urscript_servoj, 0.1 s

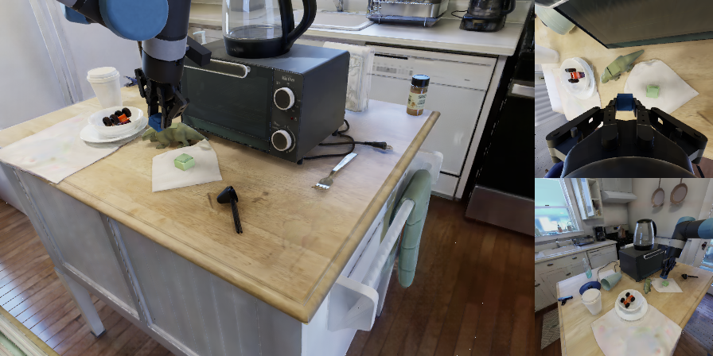R joints -205 -83 120 -120 -69 -21, 488 17 116, 4 38 -92, -8 -92 -38, 30. Camera 10 -547 411, 71 44 -55, 51 -86 -4
servoj([-3.5800, -1.4406, 2.0974, -2.0974, -1.2055, -0.3740])
rq_move(166)

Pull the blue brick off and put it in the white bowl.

servoj([-3.5519, -1.4566, 2.0961, -2.1035, -1.2253, -0.3429])
rq_move(254)
